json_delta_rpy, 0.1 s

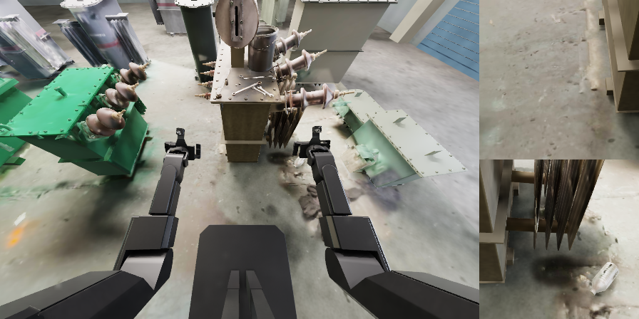R 608 -291 -9, 85 -12 -51, -5 -99 15, 99. L 601 278 -26, 83 12 -55, 3 -99 -16, 99. Base. Camera 219 26 497, 51 0 -86, 0 -100 1

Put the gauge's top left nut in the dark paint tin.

{"base": {"forward": 3.5, "left": 3.4, "turn_left": 0.0}}
